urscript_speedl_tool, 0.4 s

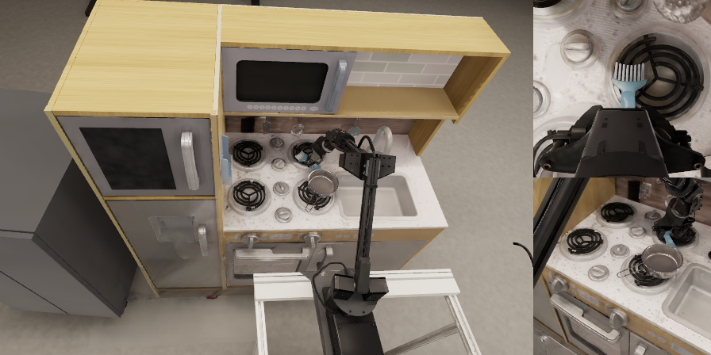R 213 819 670, -28 94 21, 67 4 74, 37. Camera 940, 6 81 58, 100 -8 0

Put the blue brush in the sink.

speedl(in_tool([0.001, 0.000, -0.001, 0.00, 0.00, 0.01]), a=5)
rq_move(69)
